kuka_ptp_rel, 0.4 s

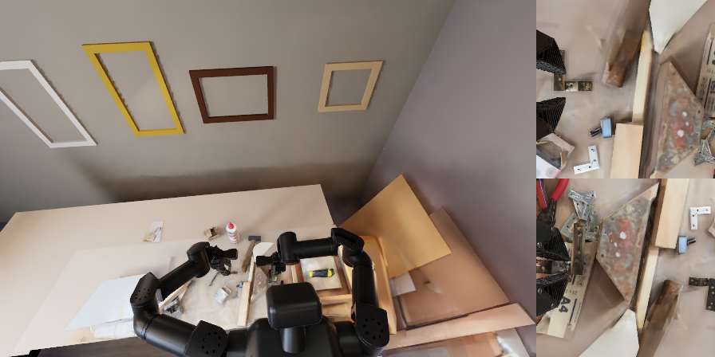R joints -82 -20 94 -109 -68 73 2, 362 28 95, 9 21 -97, 99 2 10, 15. L joints -81 69 -104 -109 19 29 -52, 396 277 70, -1 -26 -97, -100 5 0, 28. Camera -49 58 1336, 66 -3 -75, -7 -100 -2

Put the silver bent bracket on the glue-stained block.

R: PTP_REL {A1 11.00, A2 4.05, A3 -8.99, A4 0.34, A5 -6.56, A6 1.37, A7 -15.37}
R: GRIP(0.0)
L: GRIP(27.4)
